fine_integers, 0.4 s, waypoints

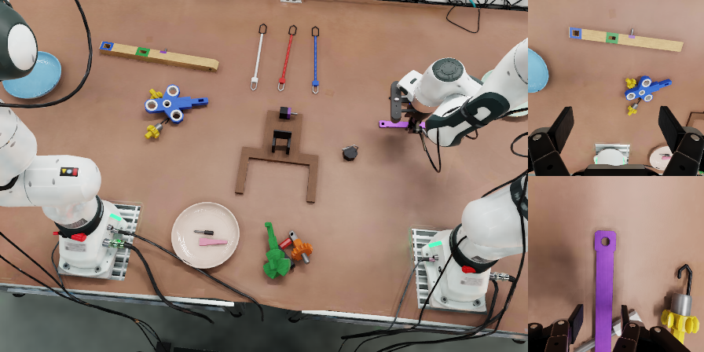R 423 -418 40, 18 -8 -98, 98 2 18, 44. L 586 505 432, -1 -1 -100, 1 -100 1, 88. Camera -283 21 1153, 39 2 -92, 8 -100 1
42314,-41823,3966,20803,21013,1036,4440,58599,50489,43219,31351,197,-153,8820

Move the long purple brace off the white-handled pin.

42858,-41950,1882,20874,21067,999,4375,58599,50489,43221,31351,197,-153,8820
